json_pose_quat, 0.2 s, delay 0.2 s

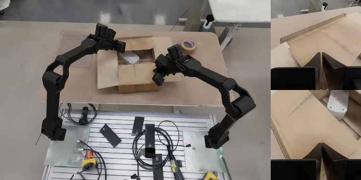R 352 -100 138, 31 62 -72, 90 -44 0, 0. L 538 115 135, 58 -54 -61, -49 -83 27, 3. Camera -152 -21 904, 44 3 -90, 5 -100 -1
{"right": {"position": [0.352, -0.100, 0.138], "rotation": [0.197, -0.788, -0.489, -0.318], "gripper": 0.000}, "left": {"position": [0.538, 0.115, 0.135], "rotation": [0.230, 0.879, -0.181, 0.377], "gripper": 0.003}}

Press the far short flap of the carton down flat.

{"right": {"position": [0.359, -0.099, 0.122], "rotation": [0.191, -0.789, -0.497, -0.306]}, "left": {"position": [0.536, 0.115, 0.120], "rotation": [0.198, 0.883, -0.218, 0.366], "gripper": 0.000}}
